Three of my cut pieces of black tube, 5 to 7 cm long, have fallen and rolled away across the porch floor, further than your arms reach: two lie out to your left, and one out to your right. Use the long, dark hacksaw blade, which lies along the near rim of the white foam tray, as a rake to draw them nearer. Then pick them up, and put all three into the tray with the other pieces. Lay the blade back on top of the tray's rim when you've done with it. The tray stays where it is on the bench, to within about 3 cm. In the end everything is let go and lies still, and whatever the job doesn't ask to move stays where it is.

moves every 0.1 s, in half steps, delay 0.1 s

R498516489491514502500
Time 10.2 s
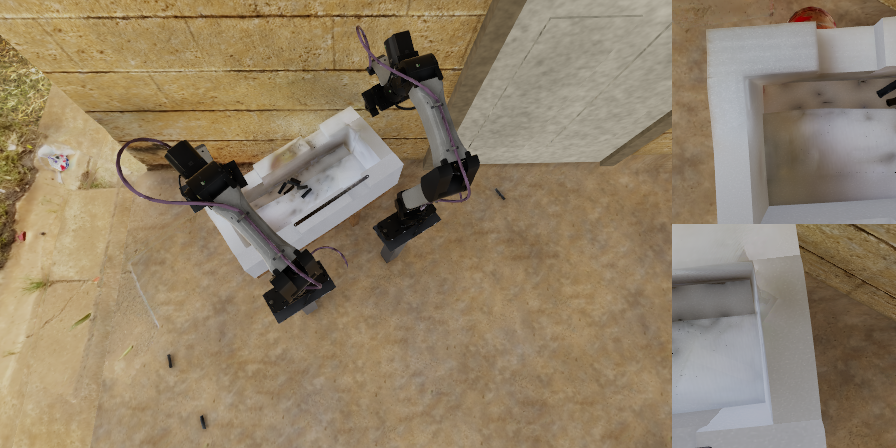C571 R527712414478590538587500550090 L419710347476588541585499552090

R495532478483526504500
R495544470476538505491
R494548464474544506491
R497546462471548508491
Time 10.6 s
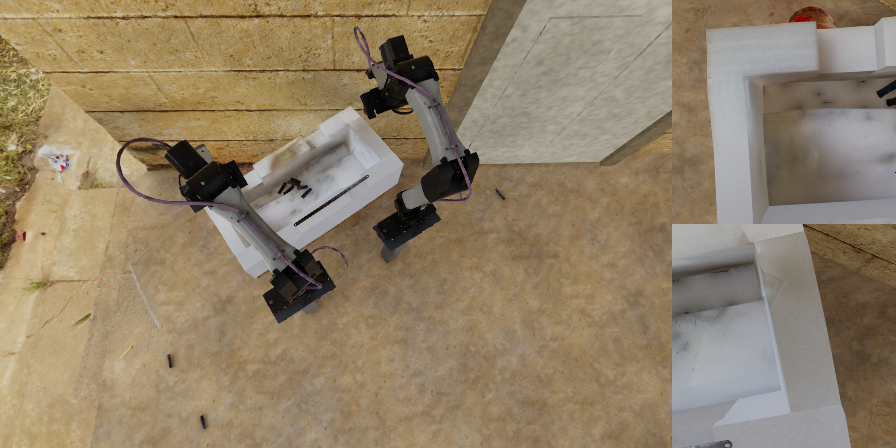C571 R526718411481593532593506537082 L419710347476588541585499552090

R499546461471550508495
R497544460471550508493
R496544458471550508495
R496544458472550506493
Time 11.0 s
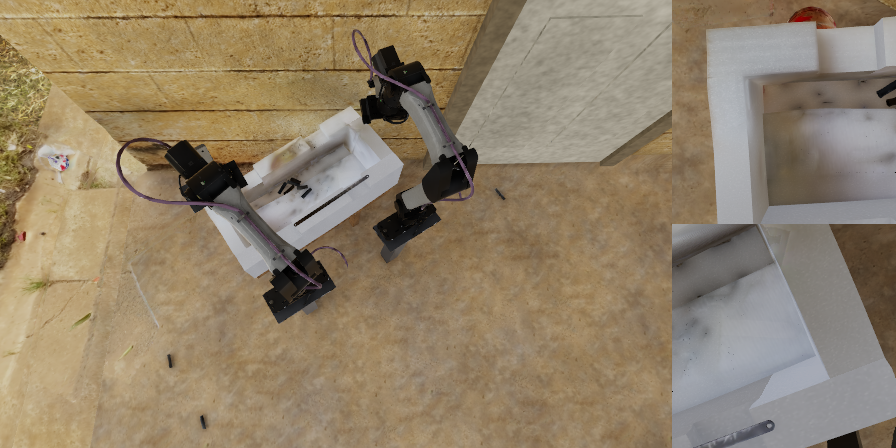C571 R525726407484596522598513514073 L419710347476588541585499552090

R496544458471550508495
R496544458471550508493
R494544457471550508495
R490544456471550510493
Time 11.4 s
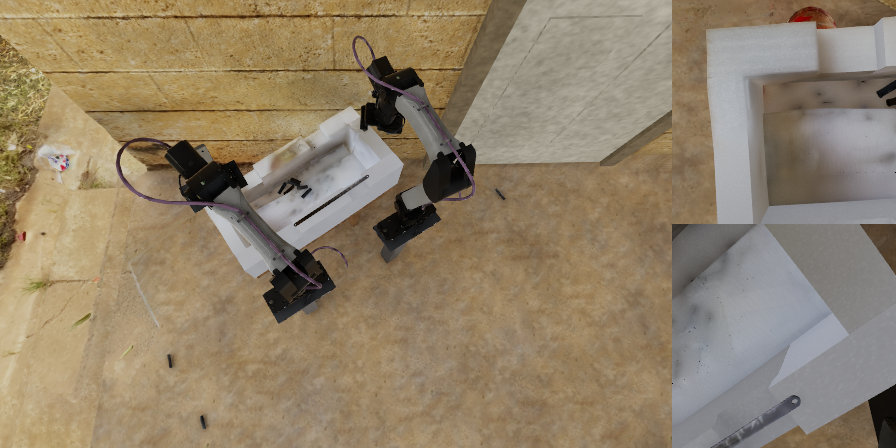C571 R525734401488598512598514488065 L419710347476588541585499552090

R487542458471548510495
R485542459472548512493
R485540461472548512495
R483542461472548512493
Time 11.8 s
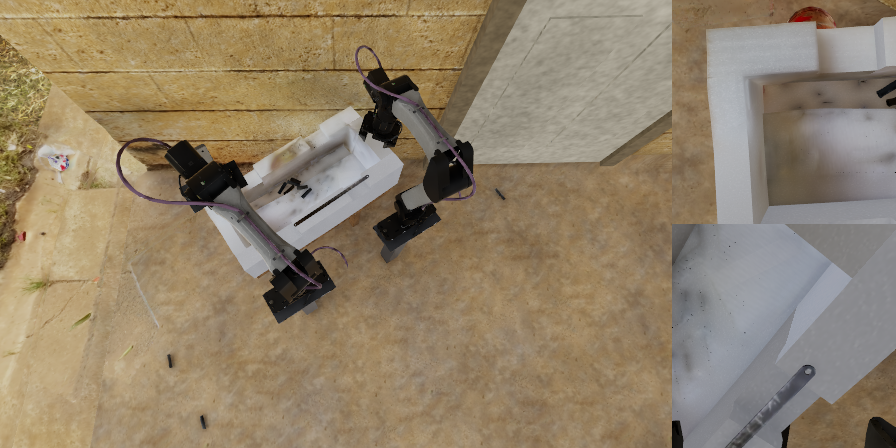C571 R525742396486599501592513464056 L419710347476588541585499552090

R483540461472548512495
R483540461472548512493
R483540461472548512495
R482536465475546510493
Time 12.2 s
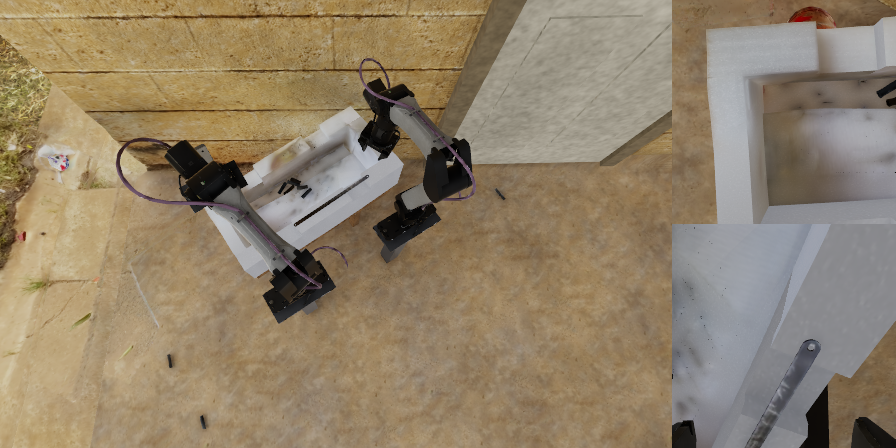C571 R523750390482598491581509442048 L419710347476588541585499552090

R485530470477542509495
R486522474479536509500
R488512481486526507500
R490508481488520507495
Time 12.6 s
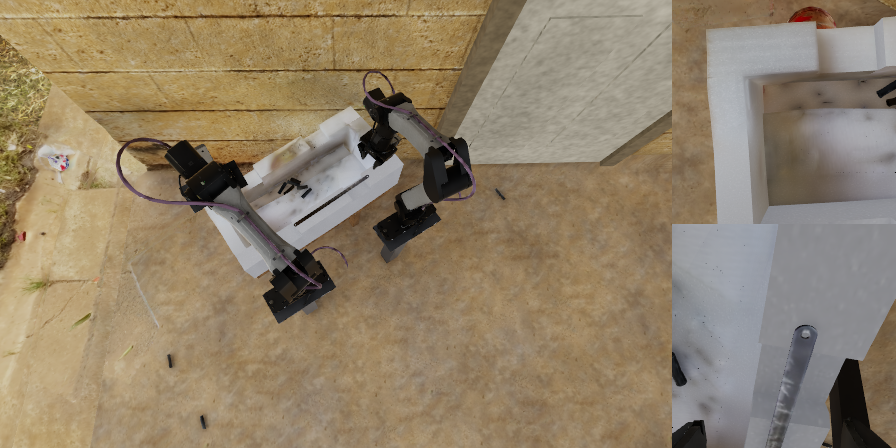C571 R522755387477596485569505428043 L419710347476588541585499552090

R492508484488518505495
R494510480488518505500
R494512480486518505500
R494512480486518505500
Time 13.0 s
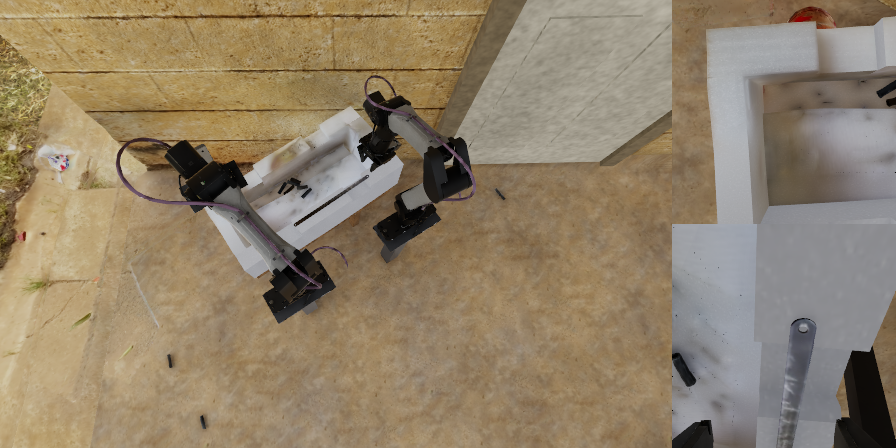C571 R521757385475595483563503423039 L419710347476588541585499552090

R496510481488518505500
R497506485491512504500
R499500487493508504500
R498496491495506503500
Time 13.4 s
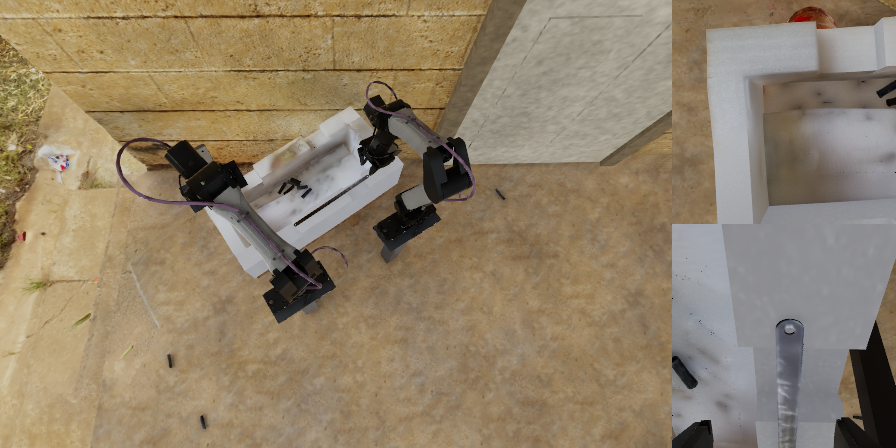C571 R520759384473594482559502419039 L419710347476588541585499552090

R500496490495504503500
R500496490495504503500
R500496490495502503500
R500498490
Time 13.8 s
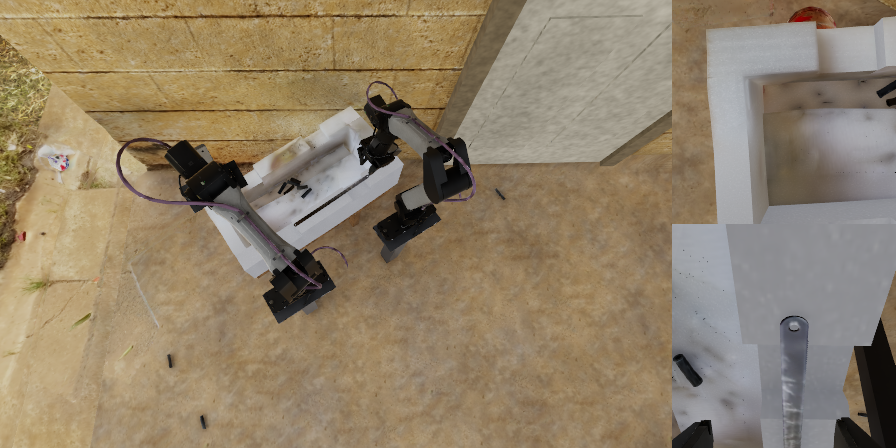C571 R520758384471594482558502419039 L419710347476588541585499552090

R502500490
R504500491
R504500493
R503500495
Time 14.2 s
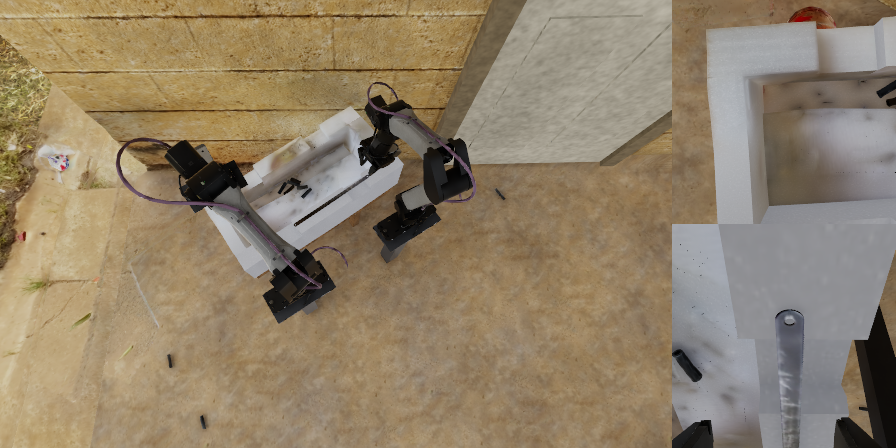C571 R520758383470594481557502418039 L419710347476588541585499552090

hold
hold
hold
hold
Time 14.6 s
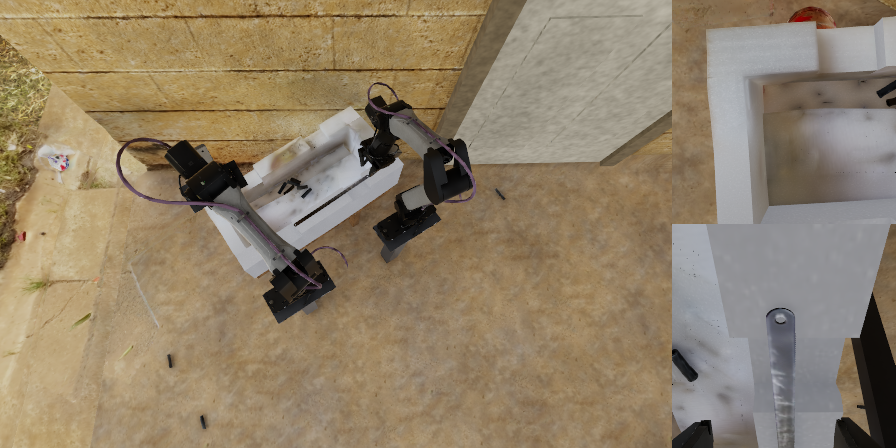C571 R520758383471594480557501418039 L419710347476588541585499552090

hold
R491522494498500501495
R485540486497500503495
R479546487
R474542496501500506500
R471534508504500507500
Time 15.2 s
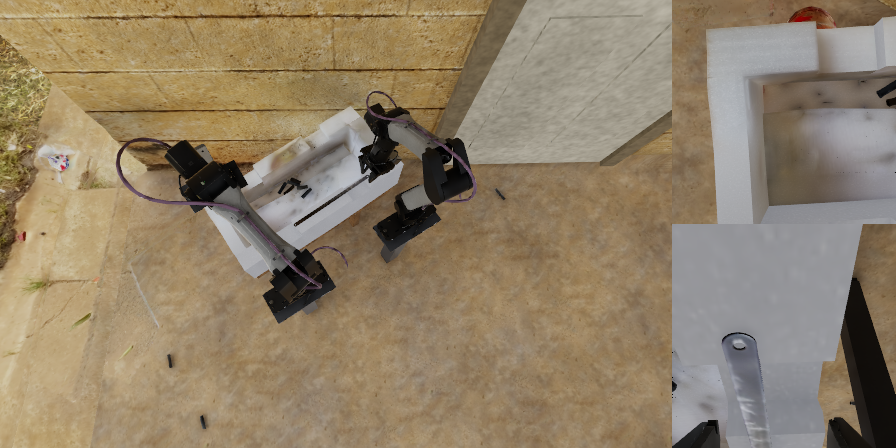C571 R520764379471593477557498418034 L419710347476588541585499552090

R475532509503500505500
R479526509
R481522510503500503495
R484520508503500503495
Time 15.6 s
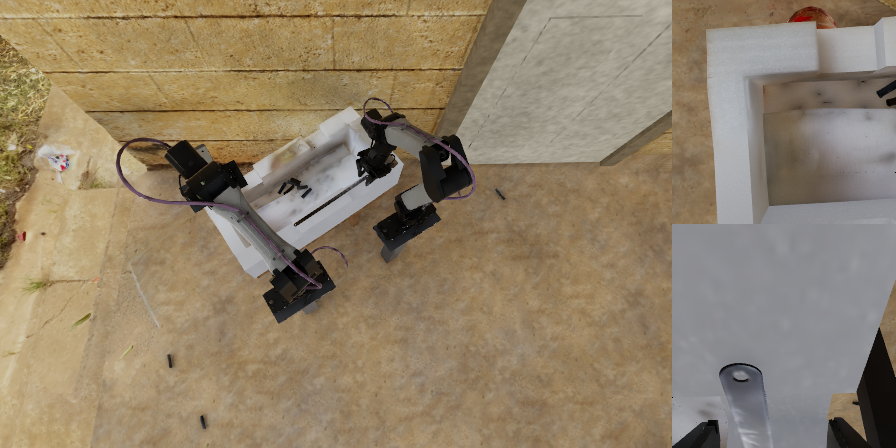C571 R518768379470592477557498418032 L419710347476588541585499552090

R485522505
R485522505
R485522505
R486516505
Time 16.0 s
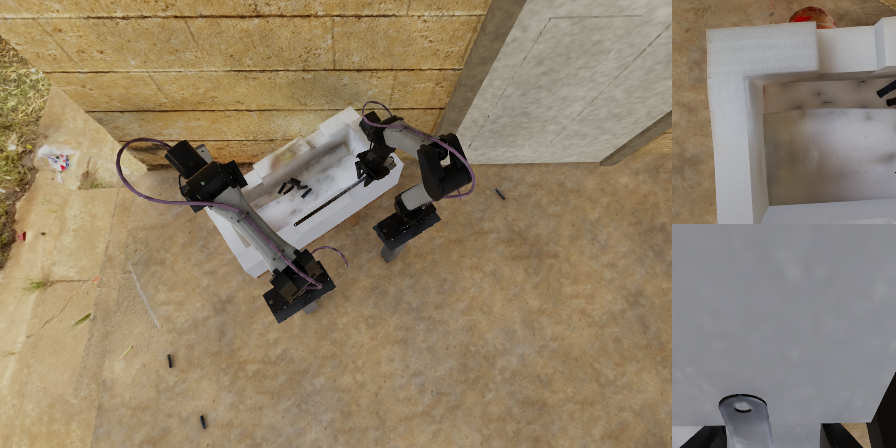C571 R517771378470592477557499418030 L419710347476588541585499552090

R488510505503498503471
R488506505503498503471
R488506505501498502489
R490506506501498502490
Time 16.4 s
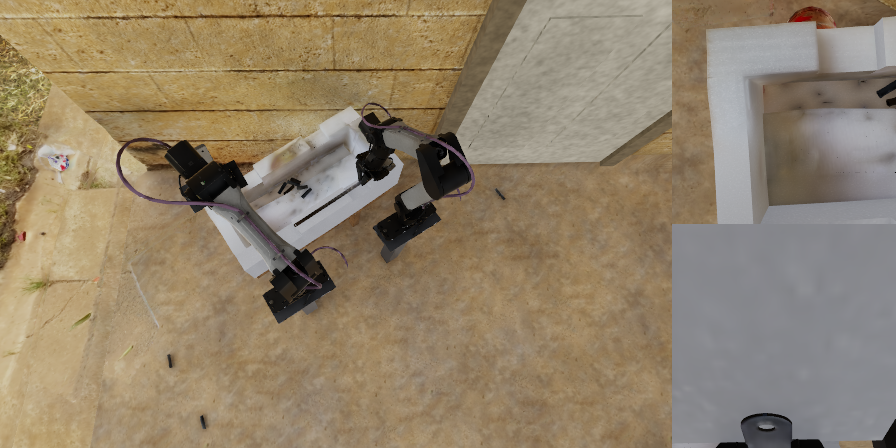C571 R517772379469592478557499418011 L419710347476588541585499552090

R490506506501498502490
R491504504501498502490
R491504502
R491504502
R493504502
R493504504
R493504502
R493504502
R493504502
R493504502
R493504502
R493504504
R495504503
R495504503
R495504505
R502470509
R511436515
R534412529502500500490
R562400533502500499490
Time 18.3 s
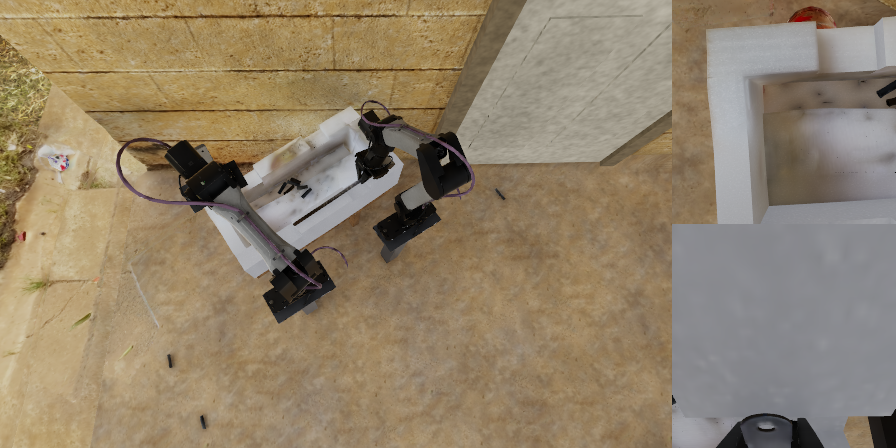C571 R517766382468592479557501418011 L419710347476588541585499552090

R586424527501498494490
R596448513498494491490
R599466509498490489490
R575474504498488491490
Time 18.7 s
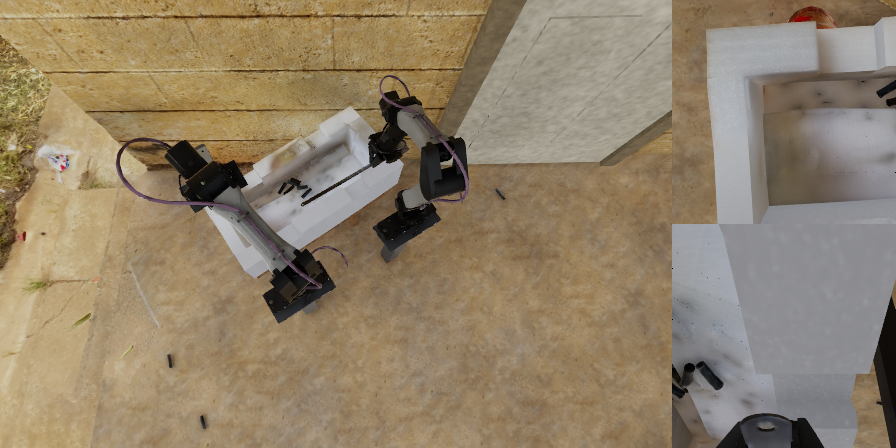C571 R529757389467593483552503415011 L419710347476588541585499552090

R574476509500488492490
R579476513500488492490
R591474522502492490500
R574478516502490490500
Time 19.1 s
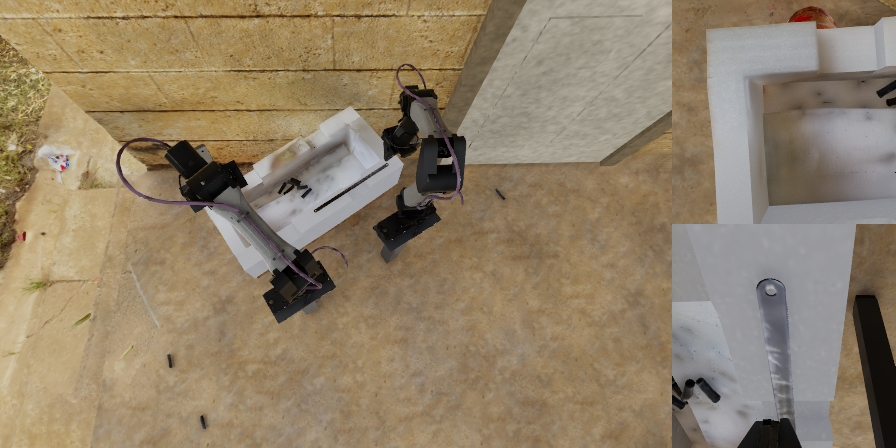C571 R540755393468593484552503415000 L419710347476588541585499552090

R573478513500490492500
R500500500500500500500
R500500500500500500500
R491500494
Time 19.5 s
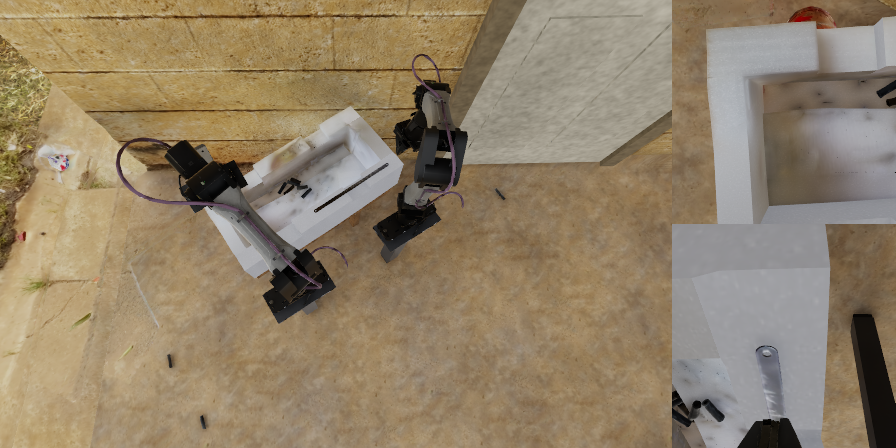C571 R544756396469594484554503416000 L419710347476588541585499552090

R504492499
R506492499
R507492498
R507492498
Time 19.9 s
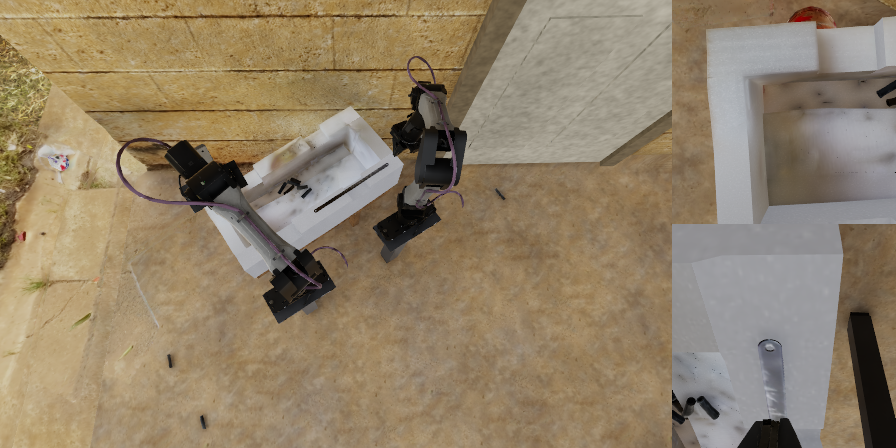C571 R544756396469594484554504416000 L419710347476588541585499552090

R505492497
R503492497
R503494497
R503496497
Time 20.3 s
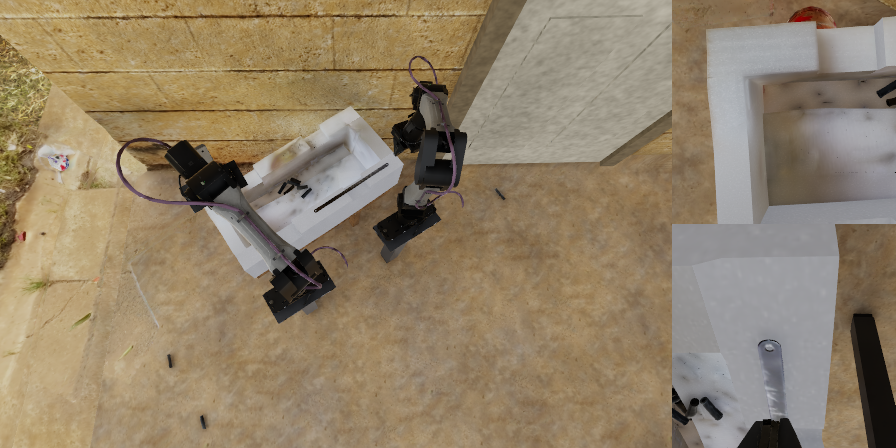C571 R544755395469594485553504416000 L419710347476588541585499552090

R502496500
hold
hold
hold
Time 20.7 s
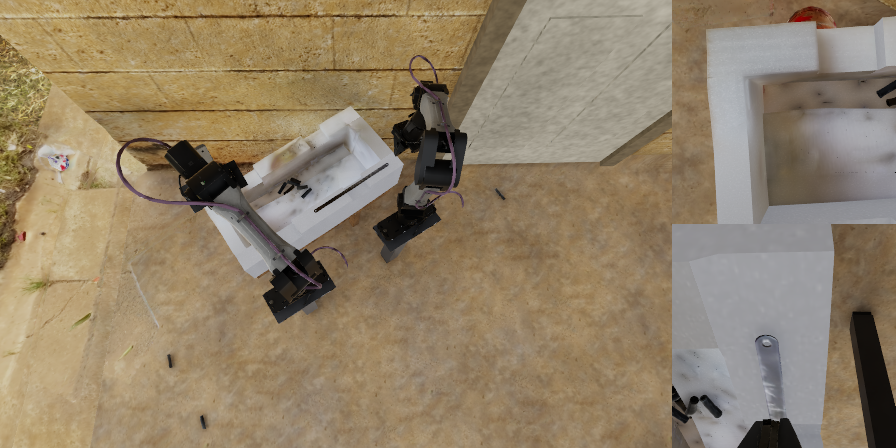C571 R544754396469594485553504415000 L419710347476588541585499552090

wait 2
R475506484498498500514
R450510468498498500509
R451512466498498500506
R443518462496502501505
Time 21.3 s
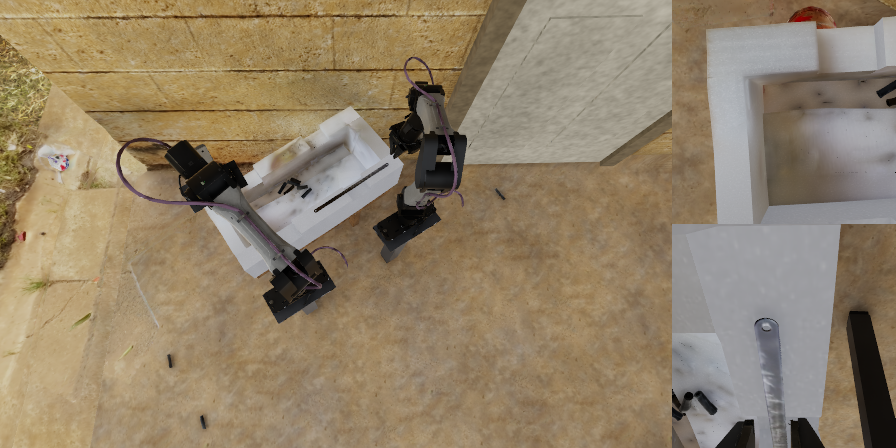C571 R539754392471594484557503418009 L419710347476588541585499552090

R437520464495504503508
R443520470495504503505
R441516472497506503509
R444516476497508503509
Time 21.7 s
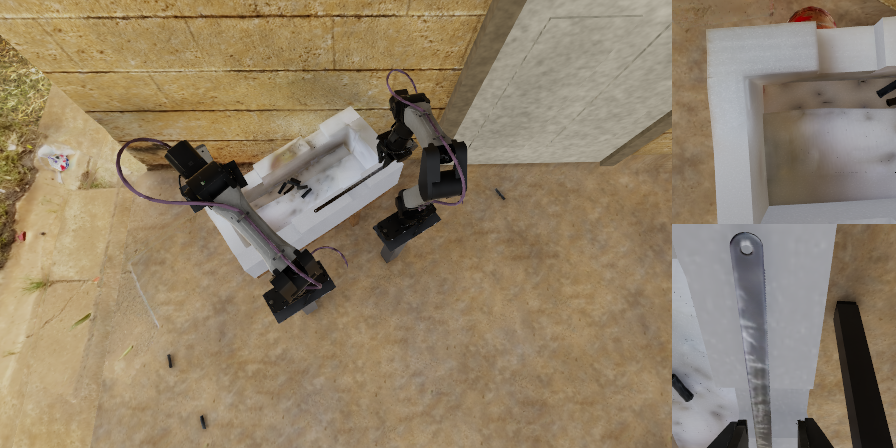C571 R532756387472594482558501418019 L419710347476588541585499552090

R443518472497506503505
R457514482497508505500
R464514485497510505508
R466512488497508505508
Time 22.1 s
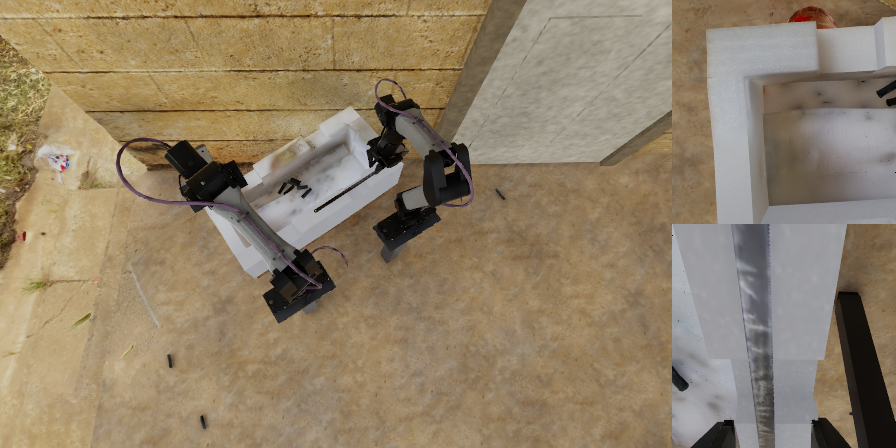C571 R525757383472594481557501418028 L419710347476588541585499552090

R465514483497504503505
R469512484497504503500
R472512487497504503500
R476512488499504506500
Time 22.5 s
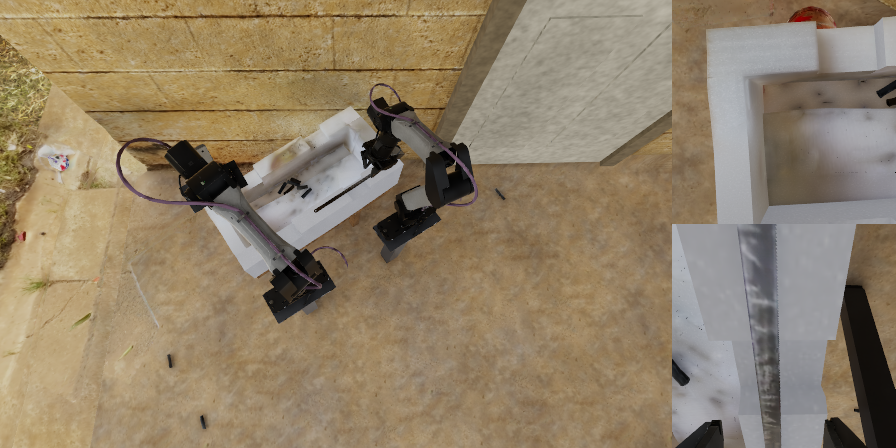C571 R521758381472594481557500418032 L419710347476588541585499552090

R476512488499504506500
R477512486
R478510489
R483510492
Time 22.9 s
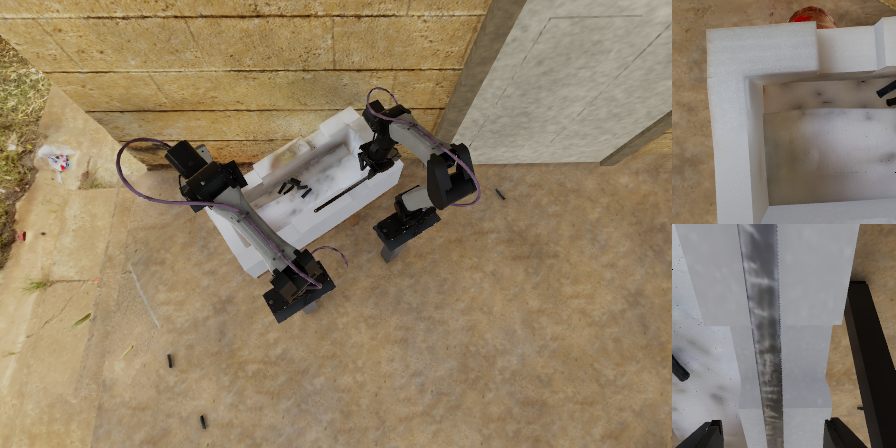C571 R519758379471594481557500418032 L419710347476588541585499552090

R489508495
R491508496
R491508496
R491508496
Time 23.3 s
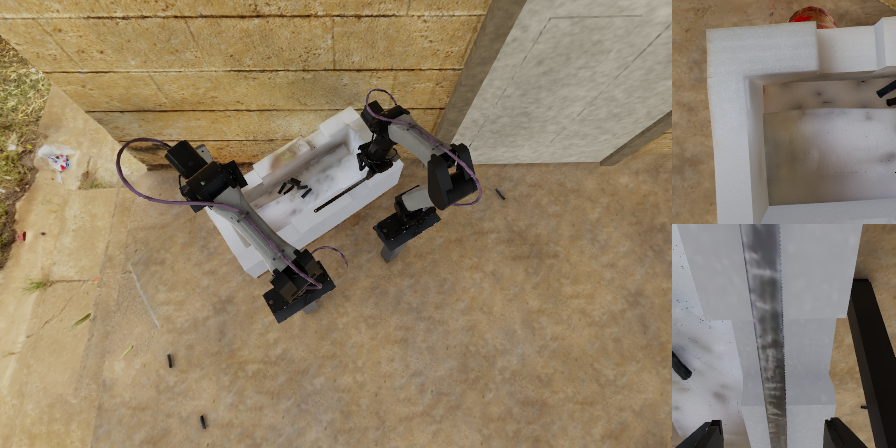C571 R518759379471594481556500417032 L419710347476588541585499552090

R493508496
R495504497
R496502499
hold
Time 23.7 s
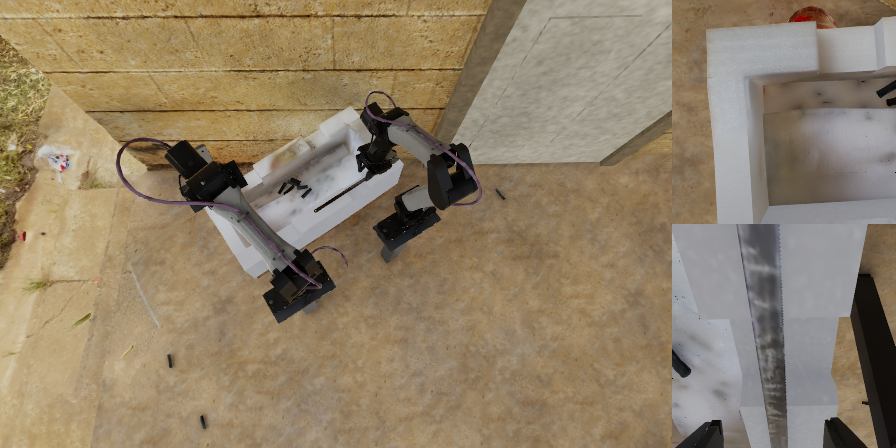C571 R518760379469593481555501417032 L419710347476588541585499552090

hold
hold
hold
R495518495499498498500
R488532491496496499500
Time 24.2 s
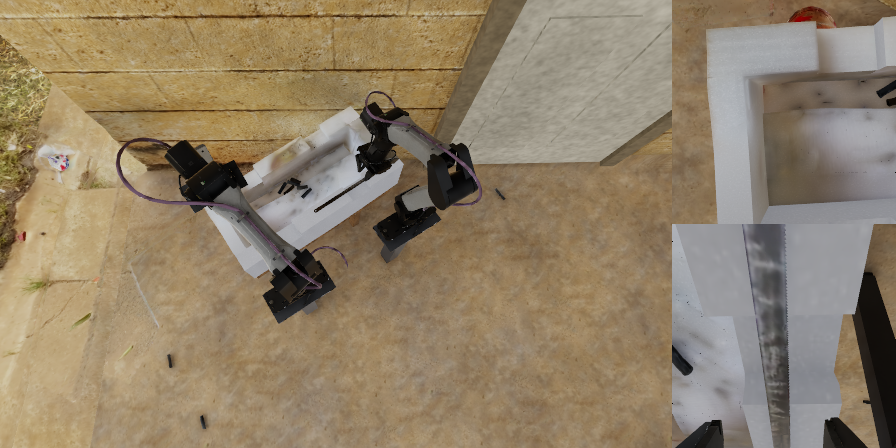C571 R517760379469593481556501417032 L419710347476588541585499552090

R487536493
R488536499
R487530503
R487528503
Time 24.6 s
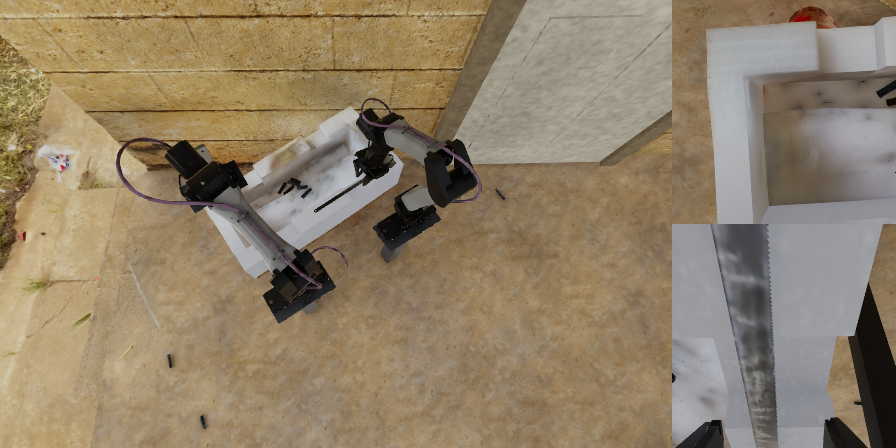C571 R516765377470593478557499418032 L419710347476588541585499552090

R491520504
R493518504
R493518502
R494522501
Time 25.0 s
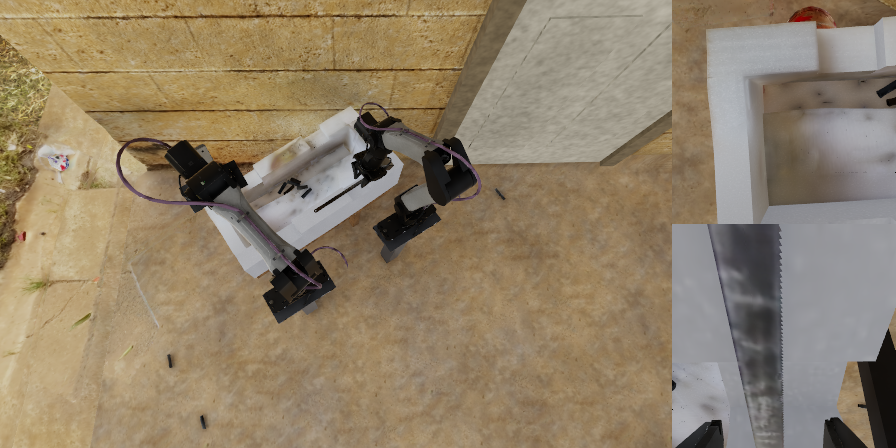C571 R515768377469593479557500418032 L419710347476588541585499552090

R494522501
R496518501
R495512503499500498468
R498508501499500498468
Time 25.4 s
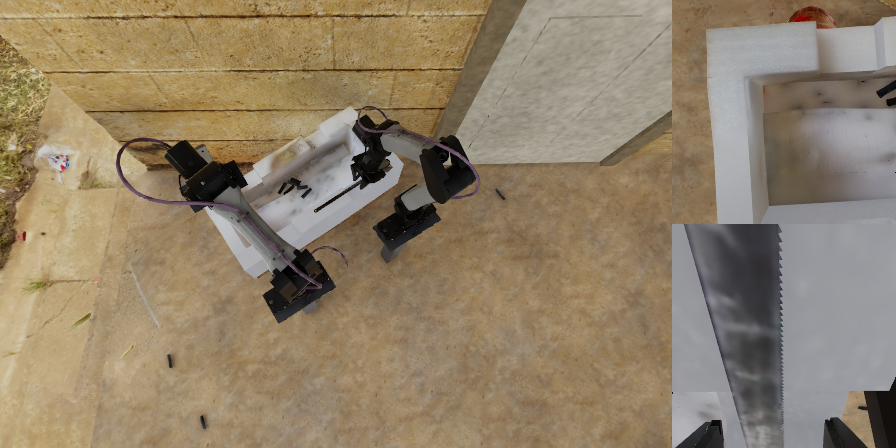C571 R514771376470593479557500418014 L419710347476588541585499552090

R500506502499500498487
R501504502500500498490
R501504502499500498490
R501504504500500498490
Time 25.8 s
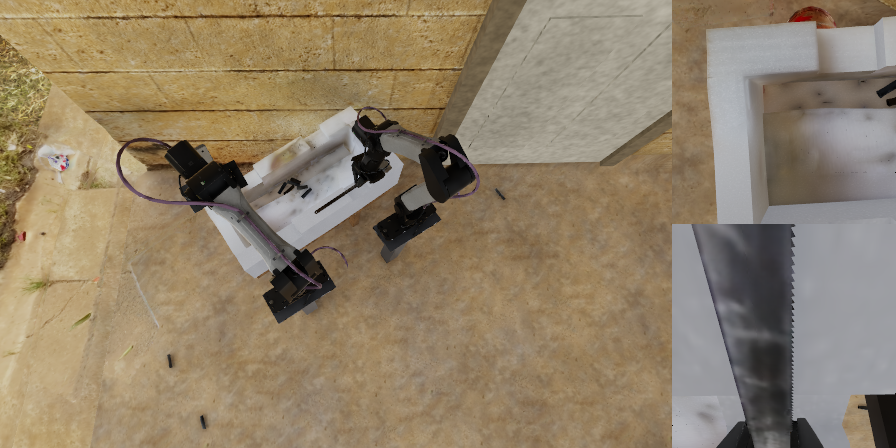C571 R514771376470593478557499418011 L419710347476588541585499552090

R501504502
R501504502
R501504502
R501504502
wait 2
R502504500
R502504500
R502504500
R502504500
hold
R502504500
R502504500
R493488496
R486470490
R463470475
R448472467
R452480470
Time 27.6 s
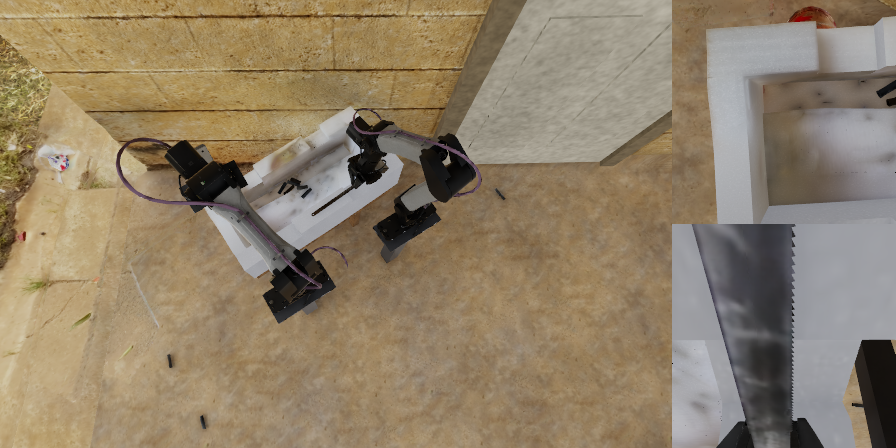C571 R509769372472593476561498420011 L419710347476588541585499552090

R455484481502510500490
R455486491503512503490
R456486494505510503490
R461488493505508503490
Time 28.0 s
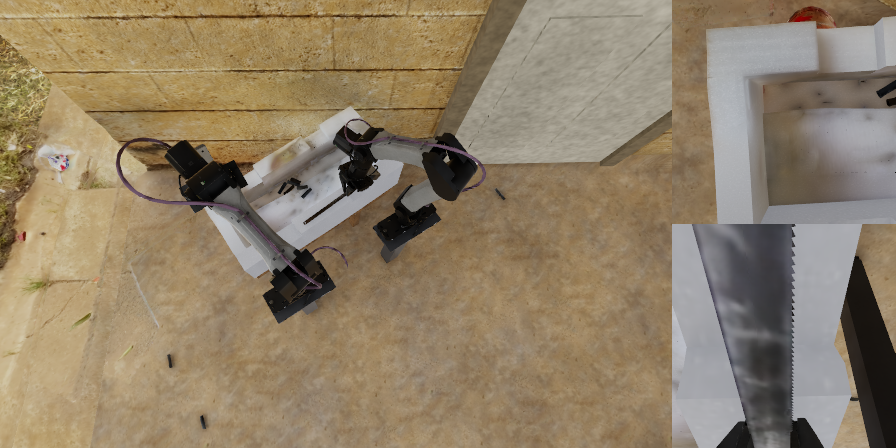C571 R503768366472593475560497420011 L419710347476588541585499552090

R466490498505508503490
R472490504505508503490
R478494507505508503490
R479496509505506503490
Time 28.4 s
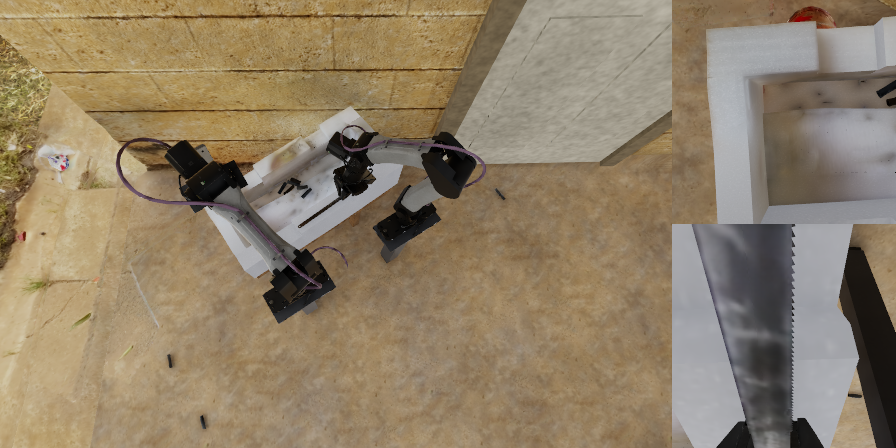C571 R500769364472593476558496419011 L419710347476588541585499552090

R480500507505504503490
R481504504
R483506504
R488504505503502503521
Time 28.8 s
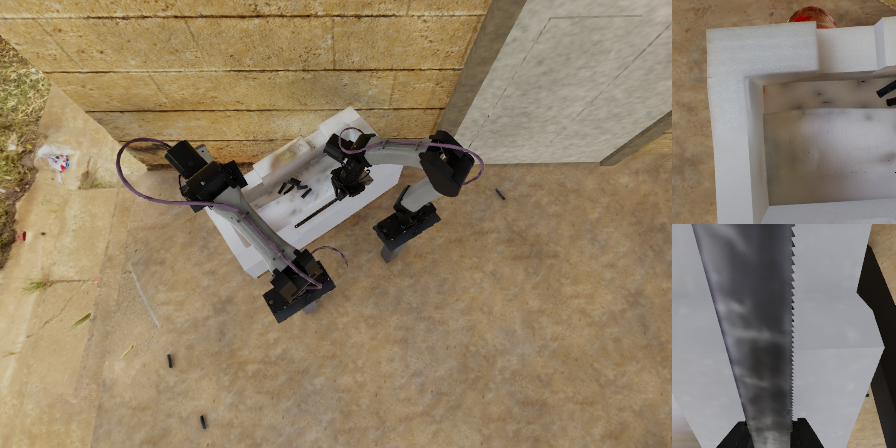C571 R497770364471593477558498418011 L419710347476588541585499552090

R494502507504502501521
R499500506502502500517
R501500504
R501500504
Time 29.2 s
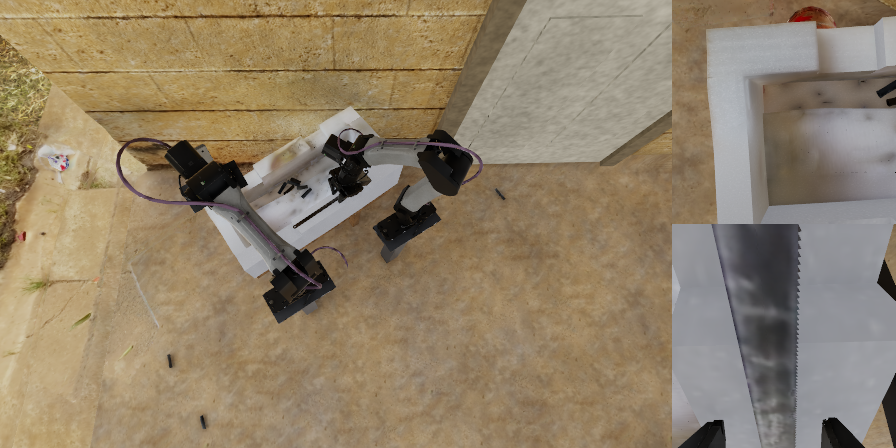C571 R496770364470593477557498418031 L419710347476588541585499552090

hold
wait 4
R512480509
R525462516
R544450531501500502505
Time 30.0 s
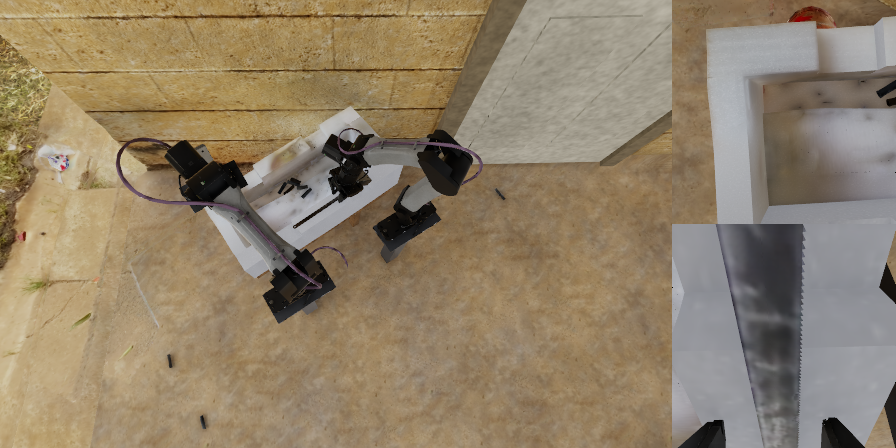C571 R498769365470593478556498417031 L419710347476588541585499552090

R558444541501496502505
R553458529500492502500
R558466522498488501500
R557470518496486501500
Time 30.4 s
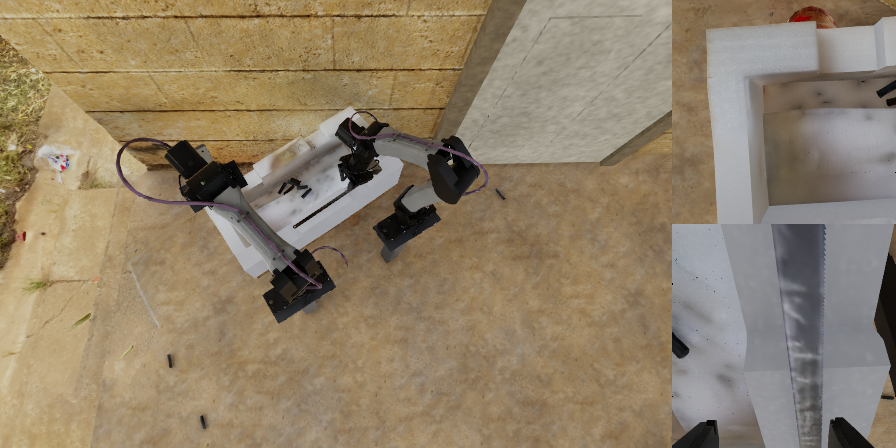C571 R506764373470593481553500415035 L419710347476588541585499552090

R558470524497488503500
R536472513497488505500
R530476505497486505500
R524478504497486505500
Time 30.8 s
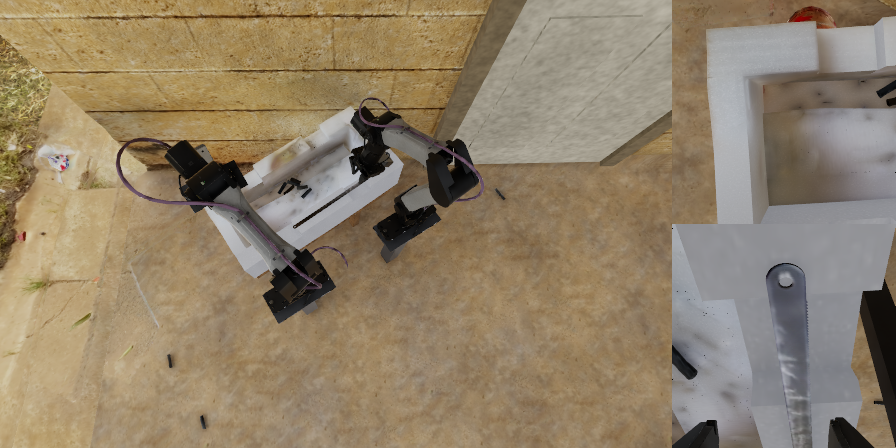C571 R514762378471594480554499416035 L419710347476588541585499552090

R525478508497490505500
R521480507497490505500
R516482504497492505500
R512484503497492505500
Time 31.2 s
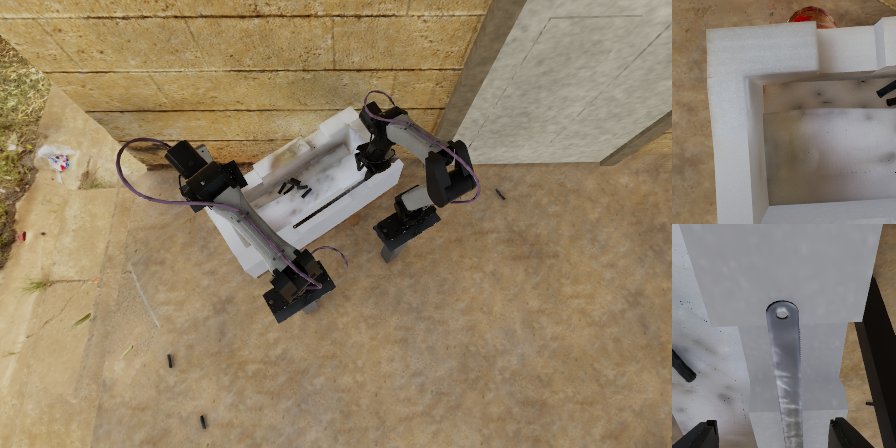C571 R518760380470593480555500416035 L419710347476588541585499552090

R512482503497494505500
R512482503497494505500
R511484505497494505500
R506486499497494505500
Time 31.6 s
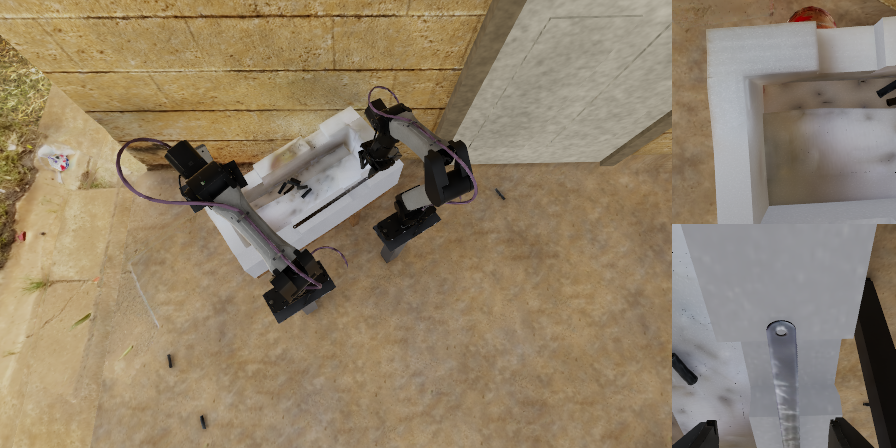C571 R521759382470593480555500416035 L419710347476588541585499552090

R500486498497494505500
R497486495497494503500
R495486495497496503500
R495488495497496503500
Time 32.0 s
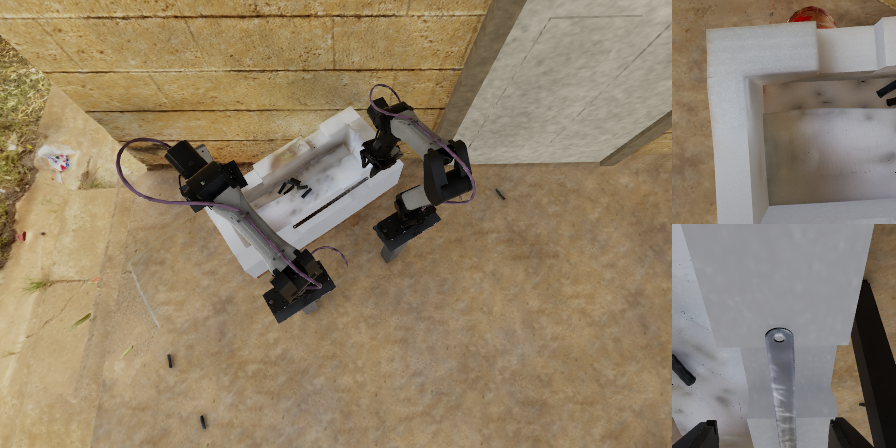C571 R521759382470593480556500417035 L419710347476588541585499552090

R497488495497496503500
R497490495497498503500
R497494497
R499498498
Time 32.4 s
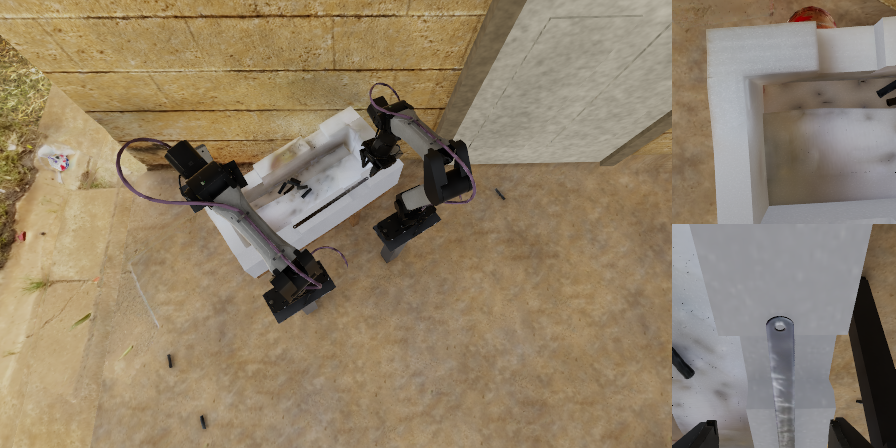C571 R521758382470593479557500418035 L419710347476588541585499552090

hold
hold
hold
hold
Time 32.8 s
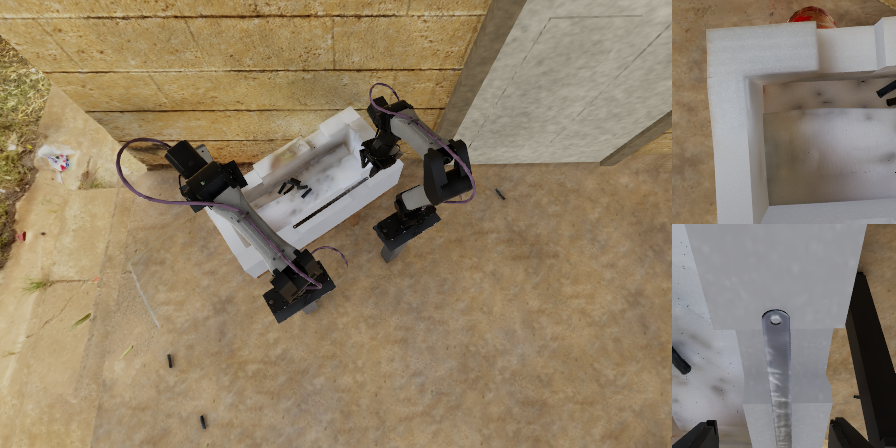C571 R521758382469592478557500418035 L419710347476588541585499552090

R491524494500498500500
R482542488
R479552483
R481554485500500500496
R483548494
R484542498
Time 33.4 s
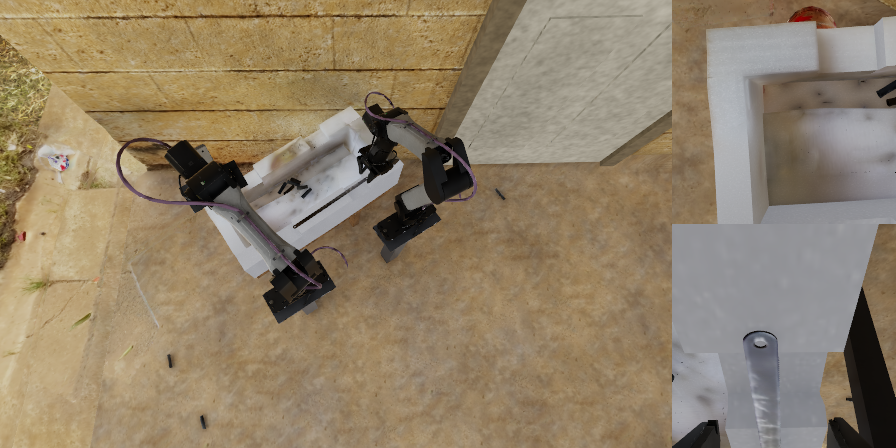C571 R519765379470592476559498419032 L419710347476588541585499552090

R486534499
R488530499
R490528498
R493530494
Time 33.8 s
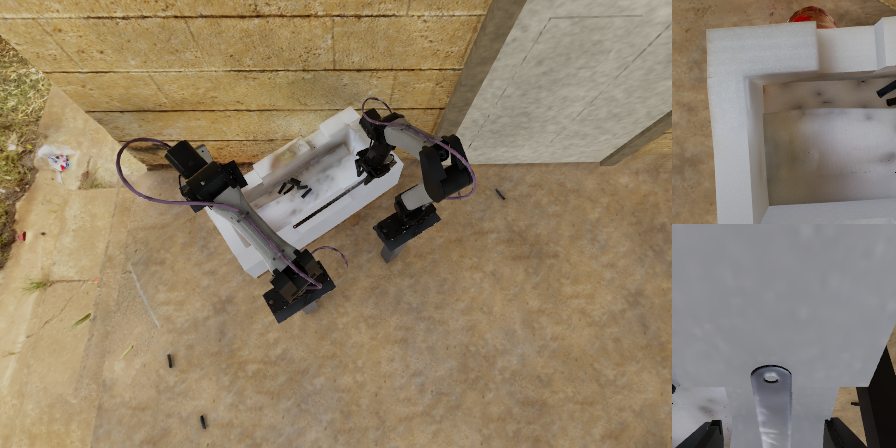C571 R517768379469592477559500419032 L419710347476588541585499552090

R493528494
R493528494
R493524494
R495520495500500498469
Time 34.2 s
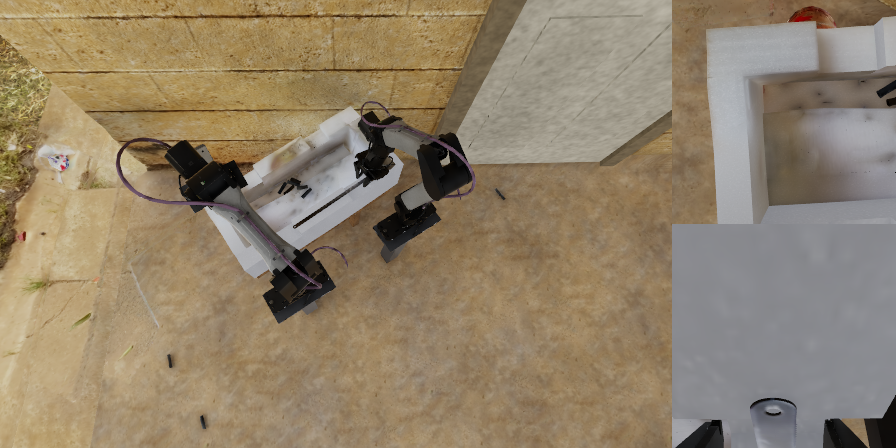C571 R517771379469592477558500419032 L419710347476588541585499552090

R497514495500500498469
R499512496500500498487
R501512494500502498490
R501512494500502498490
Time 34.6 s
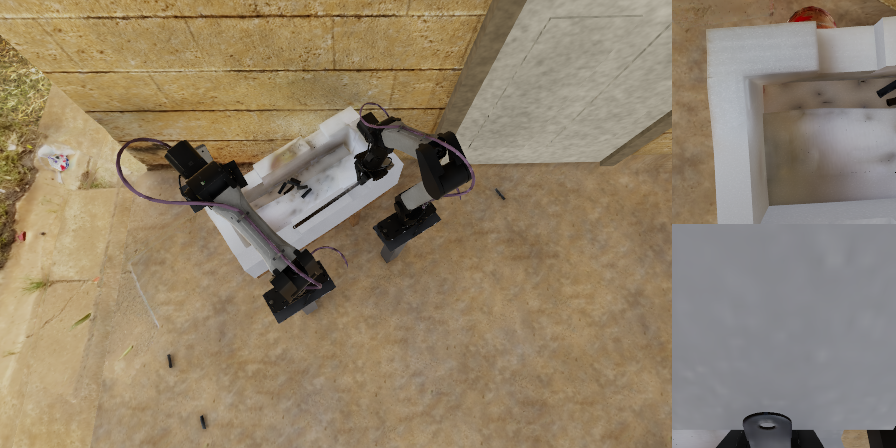C571 R516771379469592477559500419011 L419710347476588541585499552090

R501510494500502498490
R501510494
R504510493
R506510493
